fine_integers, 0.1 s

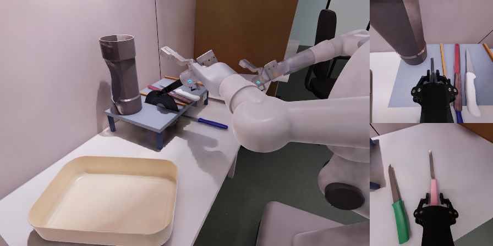R 490 -450 23, 65 -31 -69, -43 -90 0, 36. L 711 11 167, 82 -4 -58, -5 -100 0, 20. Camera 257 703 541, 38 -76 -54, -89 -45 0
48980,-45039,2328,26738,-6090,11346,3620,71123,1100,16678,27718,-681,14391,2021

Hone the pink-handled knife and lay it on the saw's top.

49173,-45051,1381,26732,-6078,11326,3719,71104,1096,16678,27718,-685,14370,2046
